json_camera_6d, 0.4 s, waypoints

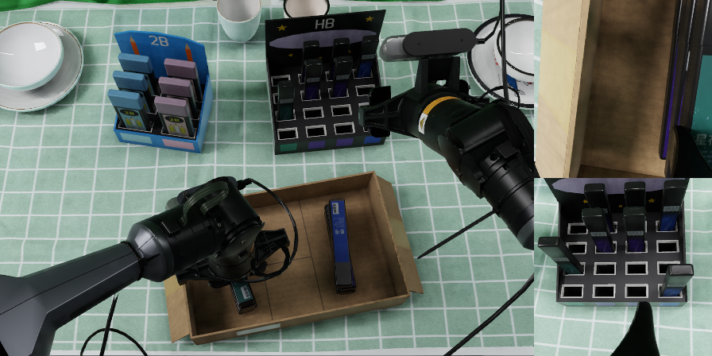R 168 -96 731, -12 -28 95, 99 -10 9, 64. L -42 124 800, 1 40 92, 94 -32 13, 22. Camera 851, -1 -39 -92
{"right": {"position": [0.168, -0.096, 0.731], "rotation": [-0.068, -0.954, -0.292, 0.991, -0.099, 0.092], "gripper": 0.064}, "left": {"position": [-0.042, 0.124, 0.800], "rotation": [-0.349, -0.859, 0.376, 0.937, -0.323, 0.130], "gripper": 0.022}}

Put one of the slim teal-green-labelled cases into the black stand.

{"right": {"position": [0.168, -0.096, 0.731], "rotation": [-0.069, -0.954, -0.292, 0.991, -0.100, 0.093], "gripper": 0.065}, "left": {"position": [-0.052, 0.102, 0.745], "rotation": [-0.275, -0.898, 0.345, 0.952, -0.305, -0.036], "gripper": 0.000}}
